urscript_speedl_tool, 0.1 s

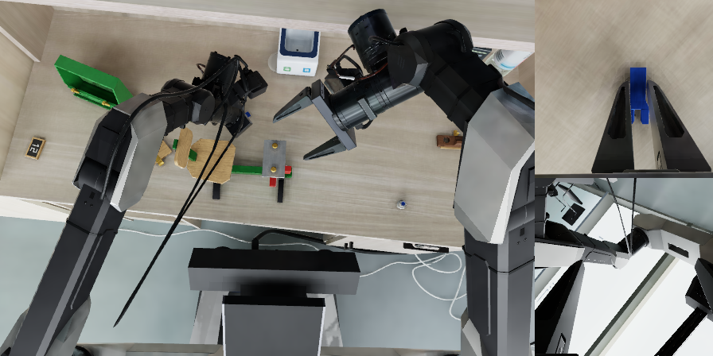R 44 561 201, -80 54 -28, 60 63 -50, 82. L -57 817 344, 34 90 26, 58 2 -82, 11. Camera 830, 0 97 23, 100 0 0

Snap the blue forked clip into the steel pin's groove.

speedl(in_tool([0.000, 0.000, 0.000, 0.00, 0.00, 0.00]), a=5) # right
rq_move(58) # right
speedl(in_tool([0.033, -0.011, -0.014, 0.04, 0.09, 0.02]), a=5) # left
rq_move(255) # left
